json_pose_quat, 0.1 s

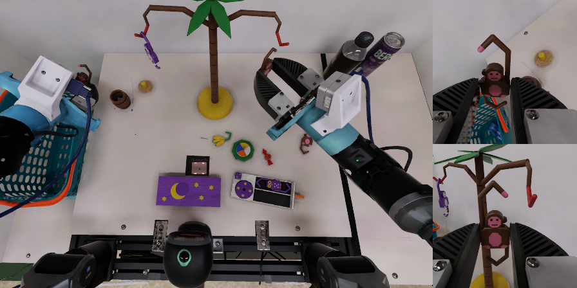R 374 -121 264, 76 65 2, 65 -76 1, 30. L 388 285 201, 82 1 -57, -36 -78 -51, 30. Camera 140 -27 583, 28 1 -96, 1 -100 -1
{"right": {"position": [0.374, -0.121, 0.264], "rotation": [0.247, -0.656, -0.246, -0.670], "gripper": 0.030}, "left": {"position": [0.388, 0.285, 0.201], "rotation": [0.155, -0.838, 0.293, -0.435], "gripper": 0.030}}

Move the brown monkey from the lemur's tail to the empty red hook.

{"right": {"position": [0.373, -0.131, 0.262], "rotation": [0.245, -0.662, -0.248, -0.664], "gripper": 0.025}, "left": {"rotation": [0.156, -0.837, 0.293, -0.435], "gripper": 0.026}}
